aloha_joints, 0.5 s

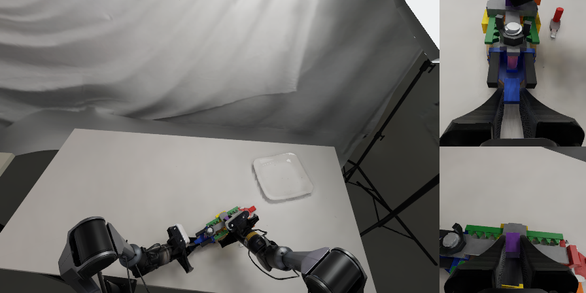R joints 42 94 -21 2 -35 -3, 269 -62 84, 64 55 -54, 66 -75 2, 15. L joints -52 104 -11 2 -51 -1, 192 53 33, 48 -65 -58, -80 -60 0, 18. Camera -70 -37 919, 64 3 -77, 9 -100 3
[-0.901, 1.815, -0.199, 0.036, -0.888, -0.025, 0.18, 0.735, 1.638, -0.371, 0.036, -0.605, -0.048, 0.15]

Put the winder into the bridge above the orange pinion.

[-0.901, 1.815, -0.199, 0.036, -0.888, -0.028, 0.04, 0.734, 1.645, -0.367, 0.035, -0.613, -0.050, 0.32]
